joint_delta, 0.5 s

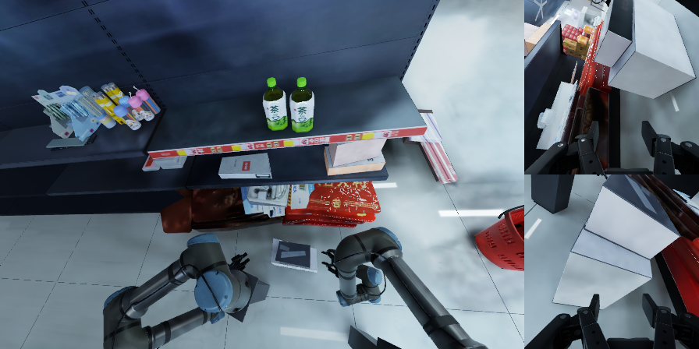R joints -53 -205 -91 69 127 -70, 327 -21 163, 7 83 -56, 82 27 50, 61. L joints 51 -191 -114 -39 77 247, 145 431 208, 85 -45 -27, -38 -18 -90, 60. Camera 121 39 1493, 42 35 -84, 38 -90 -19

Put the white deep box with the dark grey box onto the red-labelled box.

R505462562478496505499 L501492512496501500499
